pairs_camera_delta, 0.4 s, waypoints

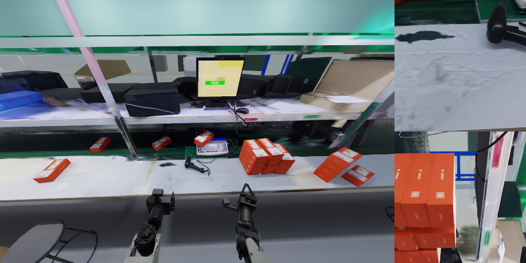R 244 299 563, 29 -55 78, 0 -82 -57, 80. L -177 341 602, 2 -23 97, 100 1 -1, 89. Base. Head 0 36. Camera 809, 0 -82 -57

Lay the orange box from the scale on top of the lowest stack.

R: position x=+0 y=+0 z=+0 grip=+1 | L: position x=+0 y=+0 z=+0 rotation rx=+0.1 ry=+0.0 rz=+0.0 | base forward=+18 left=+9 turn_left=+0.2
